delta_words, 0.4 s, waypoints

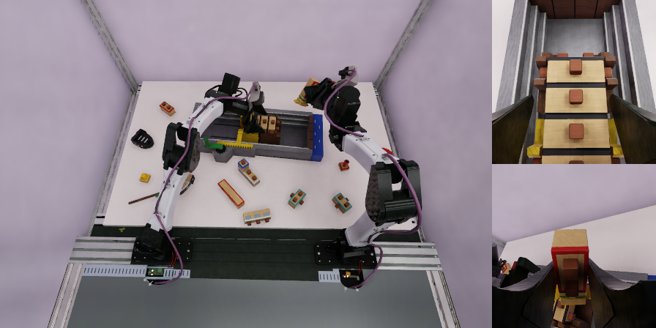R 216 685 669, -24 7 97, 84 51 17, 31. L 57 842 654, 93 36 -10, -11 1 -99, 87. Camera 935, -1 88 48, 100 2 0

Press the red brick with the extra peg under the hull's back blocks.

R down 1 near 1 tipaway 0 close 31 L right 1 down 1 near 3 tipnear 1 cw 1 open 1
